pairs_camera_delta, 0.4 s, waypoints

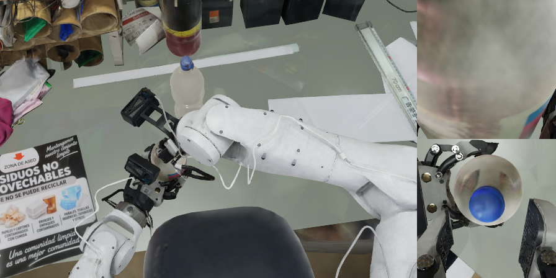R -81 7 1069, -38 9 92, 60 -74 31, 50. L -83 47 1197, 52 -74 42, 85 49 -20, 87. Camera 1230, 0 -39 -92

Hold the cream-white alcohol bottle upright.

R: position x=+4 y=-2 z=-12 rotation rx=+0.0 ry=-0.1 rz=+0.1 grip=+1 | L: position x=+1 y=+0 z=-1 rotation rx=+0.0 ry=+0.0 rz=+0.0 grip=-40
